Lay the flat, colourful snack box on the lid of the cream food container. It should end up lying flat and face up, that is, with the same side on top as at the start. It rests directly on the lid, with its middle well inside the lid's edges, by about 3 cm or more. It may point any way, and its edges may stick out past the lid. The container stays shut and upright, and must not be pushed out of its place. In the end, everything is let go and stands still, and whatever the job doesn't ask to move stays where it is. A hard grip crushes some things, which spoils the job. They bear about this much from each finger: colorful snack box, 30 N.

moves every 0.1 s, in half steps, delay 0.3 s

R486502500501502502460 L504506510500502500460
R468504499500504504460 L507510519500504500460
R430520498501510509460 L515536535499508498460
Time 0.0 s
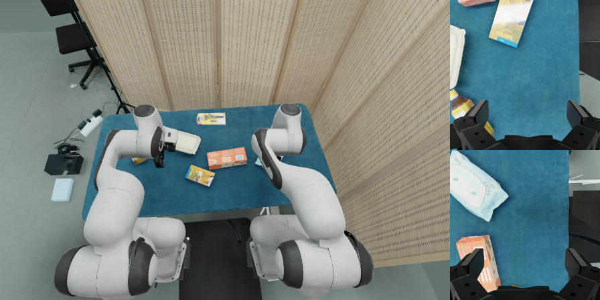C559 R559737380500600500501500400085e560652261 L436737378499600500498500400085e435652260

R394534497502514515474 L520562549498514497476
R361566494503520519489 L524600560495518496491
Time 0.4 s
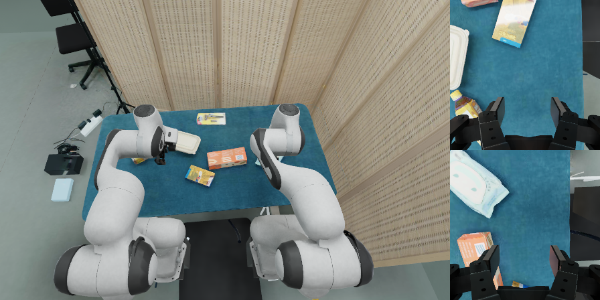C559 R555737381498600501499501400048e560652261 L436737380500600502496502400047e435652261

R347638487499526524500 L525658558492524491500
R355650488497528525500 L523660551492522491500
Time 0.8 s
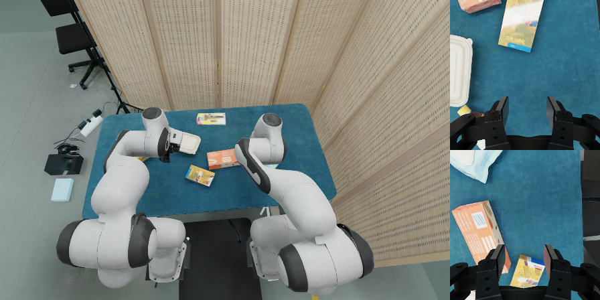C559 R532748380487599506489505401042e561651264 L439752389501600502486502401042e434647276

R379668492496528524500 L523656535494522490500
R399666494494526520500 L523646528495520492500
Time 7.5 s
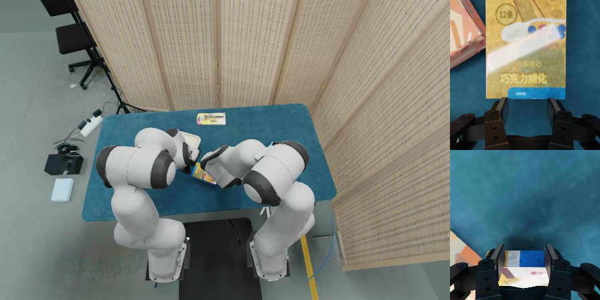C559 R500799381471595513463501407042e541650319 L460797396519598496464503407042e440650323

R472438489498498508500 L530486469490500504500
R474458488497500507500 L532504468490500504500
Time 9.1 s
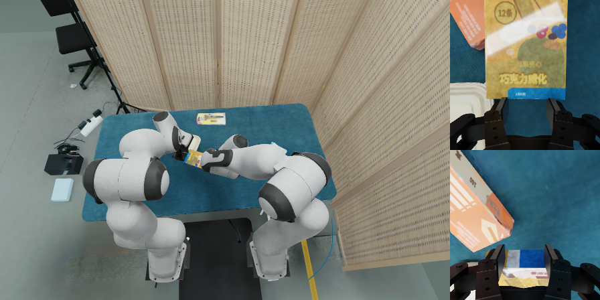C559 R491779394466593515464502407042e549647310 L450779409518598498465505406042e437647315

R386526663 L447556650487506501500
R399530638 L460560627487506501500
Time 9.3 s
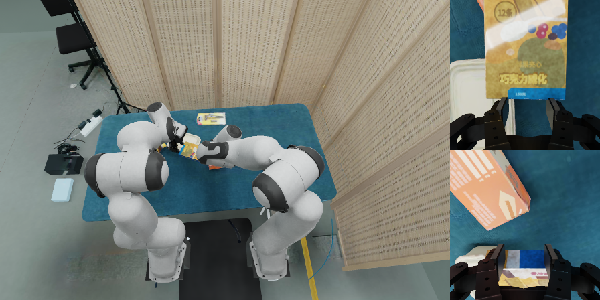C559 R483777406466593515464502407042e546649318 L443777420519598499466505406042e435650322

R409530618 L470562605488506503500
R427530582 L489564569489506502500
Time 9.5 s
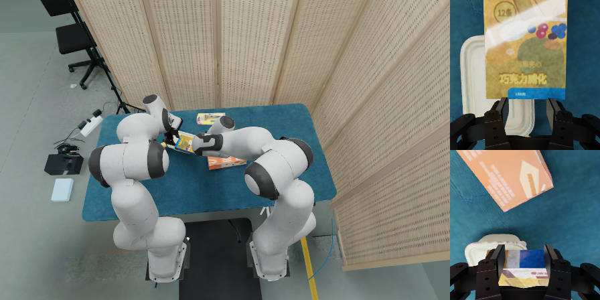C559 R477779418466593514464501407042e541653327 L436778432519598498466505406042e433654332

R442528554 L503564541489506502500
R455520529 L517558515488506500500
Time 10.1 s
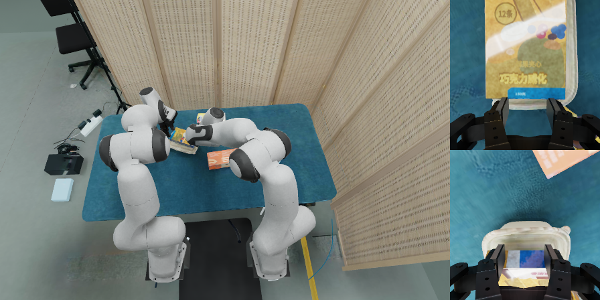C559 R467790435466593512464499407042e533666344 L427789450518598497465503406042e430666350

R466496510505502504500 L528540496493504500500
R477496508505502504500 L517534501494504502500
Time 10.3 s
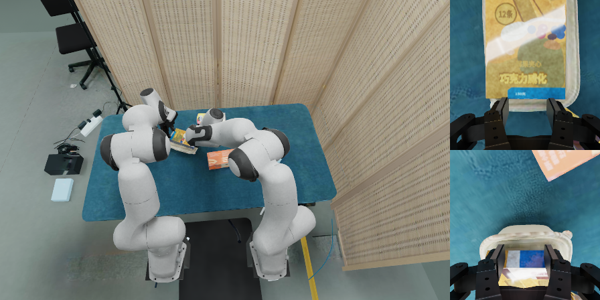C559 R467793435467594512464499407042e532668345 L427791449518598496465502406042e430668351

R484496505505502504500 L509530506496504500500
R500490500505502504500 L493522512
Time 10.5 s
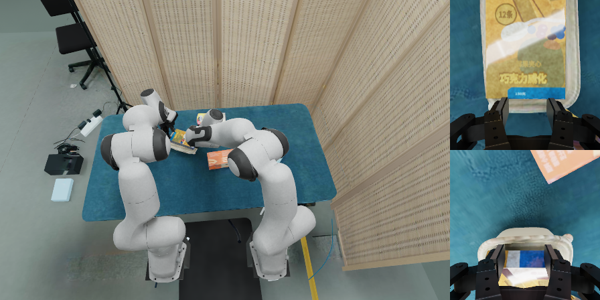C559 R467794435467594511464499407042e532668346 L427792449518598495465502406042e430668351

R513488491503502505500 L479514516
R528474484502502503517 L469500518496502500517
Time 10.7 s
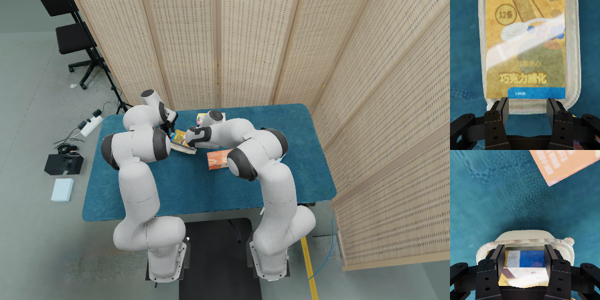C559 R467795435467594512464499407042e531669346 L427793449518598495465502406042e430669352

R540462477500502504517 L461486520496502500517
R542434473499500503540 L459462521496502500540
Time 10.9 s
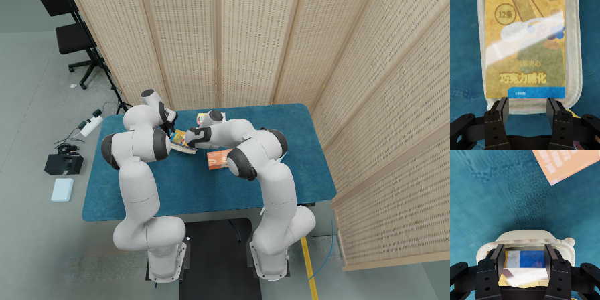C559 R467796435467593513463500407042e531669347 L427793450518598495464502407042e430669352

R542410466499500503529 L461446520497502502528
R535394461498500501525 L468434516497502502524
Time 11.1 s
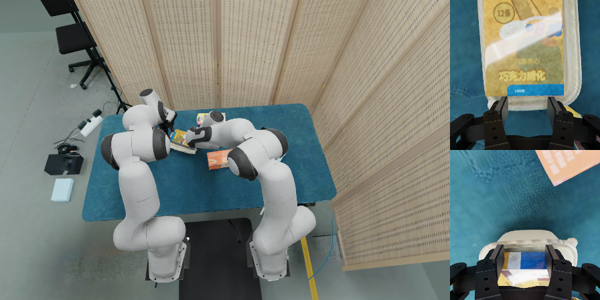C559 R468796436466593514463501407050e532669347 L425792450518598495464502407050e429669353

R530388457496500500513 L471426511496502505510
R530406457 L477438505496502505500
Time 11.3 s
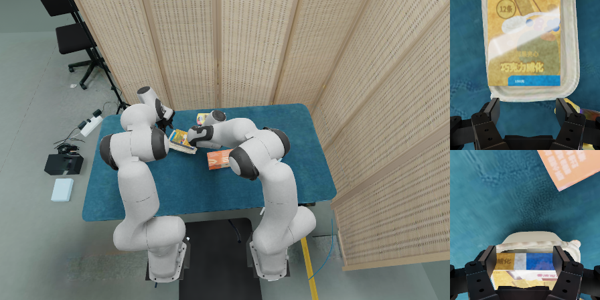C559 R470793437466593515463501407066e533668346 L423789452519598494464502407068e428669352

R530426462 L478454502497502507500
R530456464495502496500 L477480498495500508500
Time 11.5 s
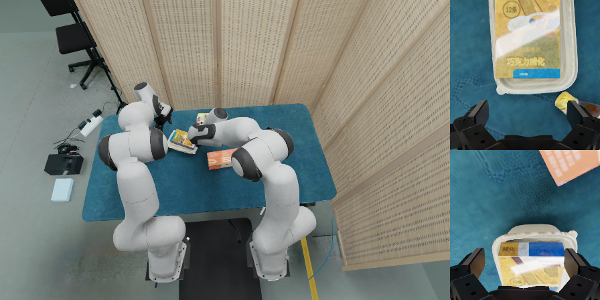C559 R471787437465592515463501407084e535665343 L422784453520598494464502407085e427668351

R528478466495502496500 L477498498495500508500
R525490465494504494500 L476508496494500509500
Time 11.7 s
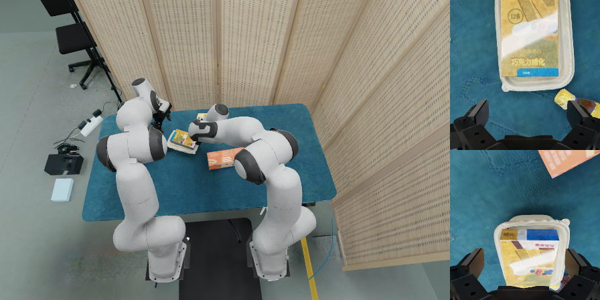C559 R471780436463592515464501407085e537661340 L422778454521598495463503407085e427667350

R524494468494504494500 L477512498494500509500
R523490469497504495500 L477512498494500509500
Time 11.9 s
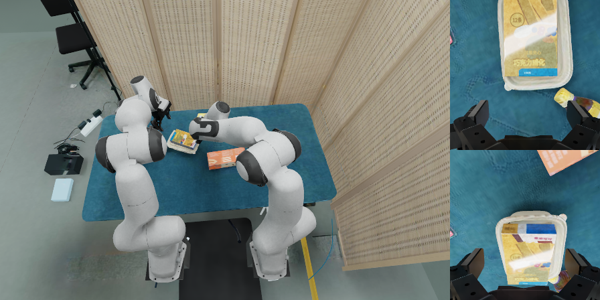C559 R472777436463592515464501407085e538660338 L422775454521598495463503407085e427666349

R522488472497504495500 L477510498495500508500
R520486475497502495500 L482510502495498508500
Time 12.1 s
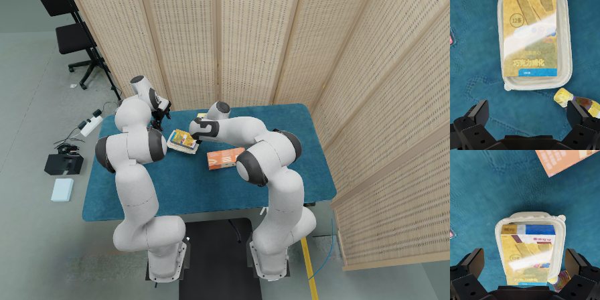C559 R472777435463592515464501407085e538660338 L422775454521598495463503407085e427666349

R516486480 L486508504
R510490489 L494508506
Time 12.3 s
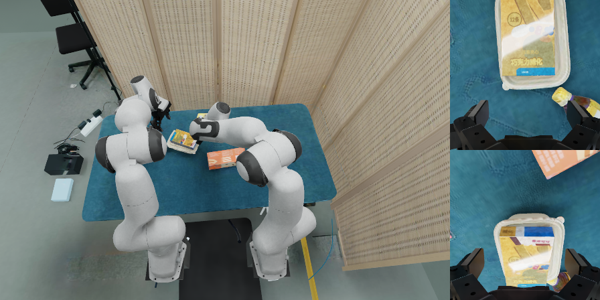C559 R473777434464592514464500407085e538659337 L421775453520598494463502407085e427666349

R507496496 L500506507
R504502502 L500504504
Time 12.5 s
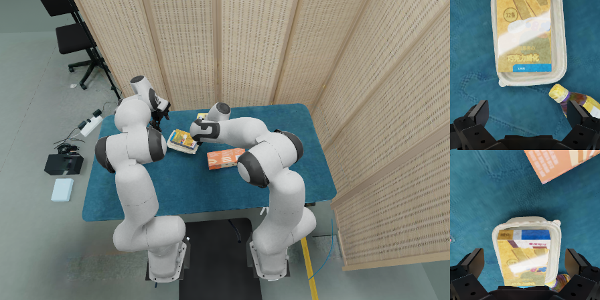C559 R474776433465593514463500407085e539658336 L419775453518598493463500407085e427666349

R500506504
R497506507
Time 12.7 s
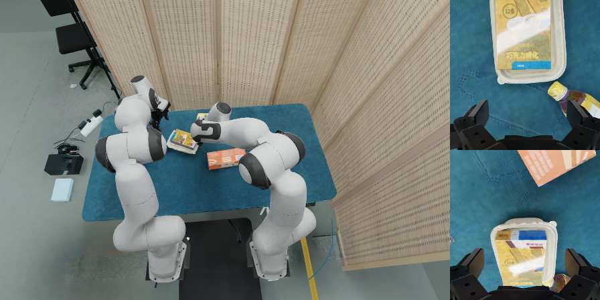C559 R475775431465593514463500407085e540657334 L419776453517598492463499407085e427666349

R494506506 L502496499
R493506504 L503496498
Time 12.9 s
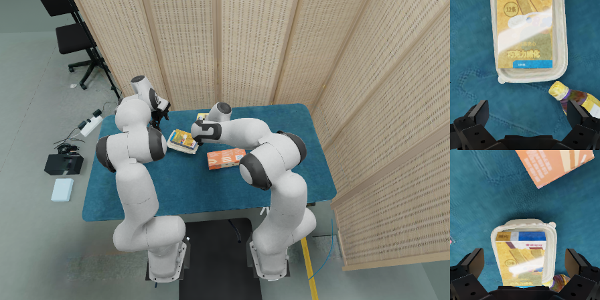C559 R475775431466593514463500407085e540657334 L418777454517598492463499407085e427667350

R493506504 L503498498
R493506504 L503498498
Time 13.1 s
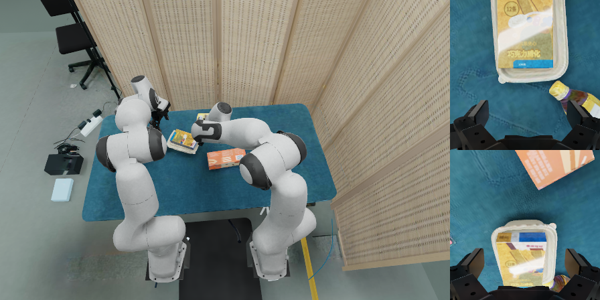C559 R476775431466593514463500407085e540657334 L418777454517598492464499407085e427667350

R493506504 L503498498
R494504506 L503498498
R493502507
R494498509
R495498508
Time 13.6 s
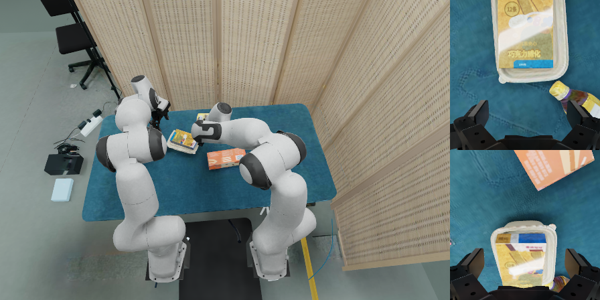C559 R476776431466593513463500407085e540657334 L419777454517598492463499407085e427667350

R497498507
hold
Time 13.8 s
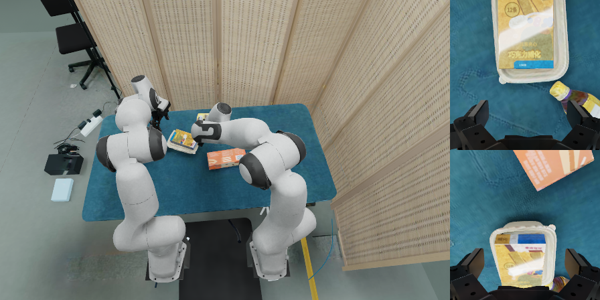C559 R475776431466593513463499407085e540657334 L419777454517598492463499407085e427667350

hold
hold
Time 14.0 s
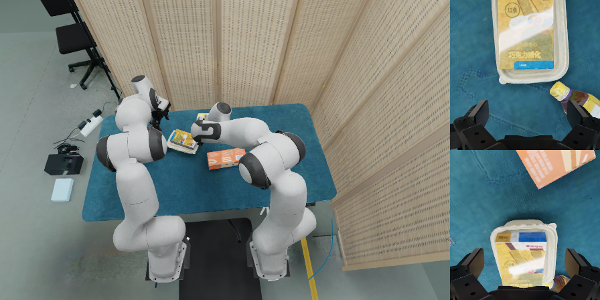C559 R475776431466593513463500407085e540657335 L419777454517598492463499407085e427667350

hold
hold
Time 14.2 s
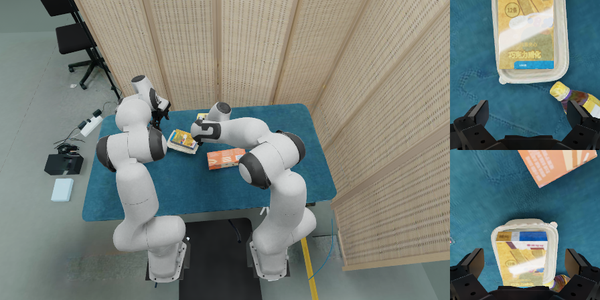C559 R475776432466593513463500407085e540657335 L419777454517598492463499407085e427667350

hold
hold
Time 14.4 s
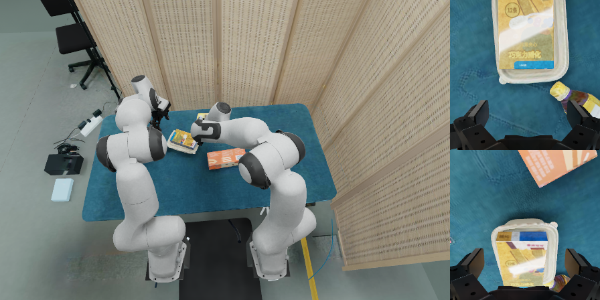C559 R475776432466593513463500407085e540657335 L419777454517598492463499407085e427667350

hold
hold
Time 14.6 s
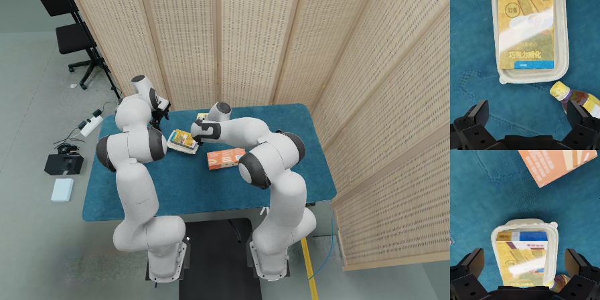C559 R475776432466593513463500407085e540657335 L419776454517598492463499407085e427667350

hold
hold
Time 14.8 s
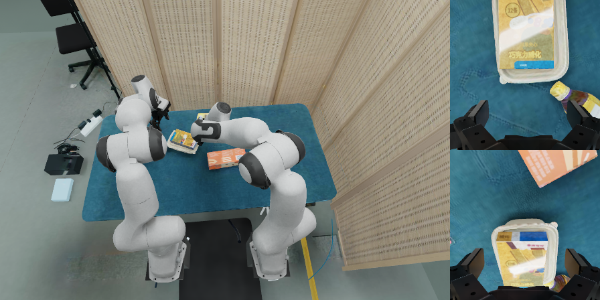C559 R475776432466593513463500407085e540657335 L419776454517598492463499407085e427667350

hold
hold
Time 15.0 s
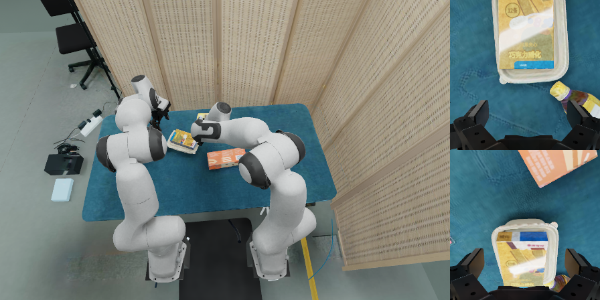C559 R475776432466593514463500407085e540657335 L419776454517598492463499407085e427667350

hold
hold
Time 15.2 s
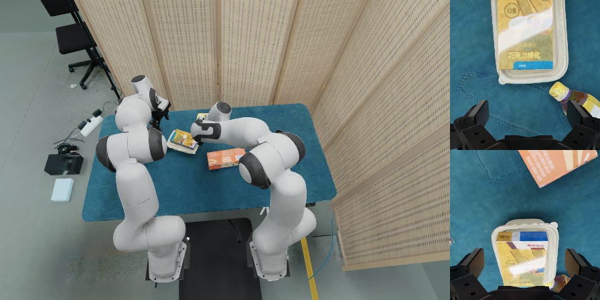C559 R475776432466593514463500407085e540657335 L419776454517598492463499407085e427667350

done
